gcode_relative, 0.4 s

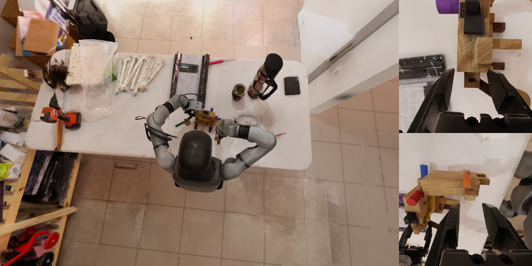R 191 -91 169, 0 8 -100, -100 -9 -1, 30. L 324 55 93, -5 -50 -86, -99 12 -2, 45. Camera -8 -13 1044, 21 3 -98, 12 -99 -1

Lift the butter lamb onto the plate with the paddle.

T1 G91 G1 X0.0 Y0.0 Z0.0 A0.0 B0.0 C0.0 S29.9
T2 G91 G1 X0.1 Y-2.7 Z-4.4 A0.0 B0.0 C0.0 S46.2
